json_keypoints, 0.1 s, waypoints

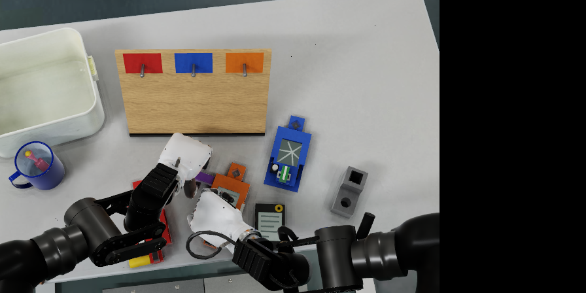R 347 -18 12, 1 0 -100, 41 91 1, 68, tips -69 106 178, -73 191 189, -67 123 143, -86 121 132, -107 126 124. L 443 9 18, -14 -31 -94, 91 -41 0, 29, tips 29 113 191, 33 178 200, 40 128 150, 61 130 141, 81 136 135. Camera 92 -1 1117, 35 -3 -94, -8 -100 0
{"right": {"points": [346.0, -18.1, 132.2, 328.6, -57.8, 11.9, 365.1, 22.7, 12.5], "thumb": [-68.7, 106.3, 178.0], "index": [-72.5, 190.8, 189.3], "middle": [-66.6, 123.1, 143.3], "ring": [-86.4, 121.3, 132.4], "little": [-107.1, 125.8, 123.9]}, "left": {"points": [459.5, 45.4, 130.7, 465.4, -1.4, 17.7, 420.6, 18.9, 17.6], "thumb": [29.2, 112.8, 191.0], "index": [33.1, 178.0, 200.1], "middle": [39.8, 128.2, 149.8], "ring": [60.6, 130.3, 141.0], "little": [81.5, 135.6, 134.7]}}

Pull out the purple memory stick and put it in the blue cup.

{"right": {"points": [346.9, -17.2, 132.4, 332.4, -50.2, 12.3, 362.0, 15.9, 12.5], "thumb": [-68.9, 105.6, 178.1], "index": [-72.5, 191.4, 189.1]}, "left": {"points": [457.6, 43.3, 122.8, 450.0, 2.8, 9.6, 431.8, 11.1, 9.7], "thumb": [29.5, 117.4, 190.6], "index": [33.4, 171.6, 199.6]}}
